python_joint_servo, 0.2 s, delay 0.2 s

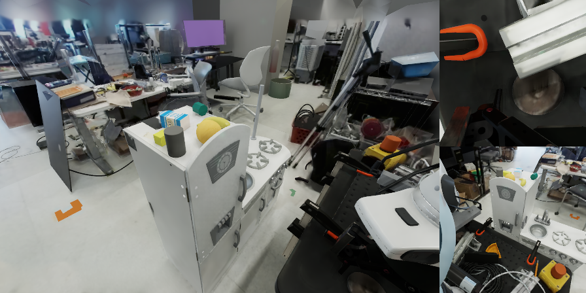R joints 44 15 -5 -170 -19 185 -27, 212 209 0, 0 0 -100, -100 8 0, 87. Camera 312 462 367, 59 -58 -57, -70 -71 0
arm.servo_j([0.764, 0.264, -0.091, -2.970, -0.338, 3.228, -0.477])
arm.gripper.move(0.087)

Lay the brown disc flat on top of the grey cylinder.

arm.servo_j([0.755, 0.263, -0.099, -2.973, -0.352, 3.233, -0.477])
arm.gripper.move(0.086)
